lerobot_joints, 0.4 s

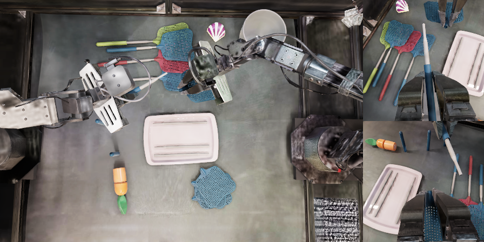R joints -37 4 25 60 48 -96, 148 -39 164, -28 71 -64, 93 38 1, 8. L joints 14 -13 34 21 30 -29, 135 85 184, 30 -58 -76, -89 -47 0, 11. Camera 0 -9 854, 10 -4 -99, 1 -100 4
{"right_j1.pos": -37.0, "right_j2.pos": 4.4, "right_j3.pos": 24.8, "right_j4.pos": 60.3, "right_j5.pos": 48.4, "right_j6.pos": -95.9, "right_grip.pos": 12, "left_j1.pos": 13.7, "left_j2.pos": -12.7, "left_j3.pos": 33.8, "left_j4.pos": 20.8, "left_j5.pos": 29.9, "left_j6.pos": -29.1, "left_grip.pos": 17}

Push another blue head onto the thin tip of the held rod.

{"right_j1.pos": -46.8, "right_j2.pos": 10.6, "right_j3.pos": 18.2, "right_j4.pos": 66.2, "right_j5.pos": 63.4, "right_j6.pos": -107.3, "right_grip.pos": 0, "left_j1.pos": 13.7, "left_j2.pos": -12.7, "left_j3.pos": 33.8, "left_j4.pos": 20.8, "left_j5.pos": 29.9, "left_j6.pos": -29.1, "left_grip.pos": 0}
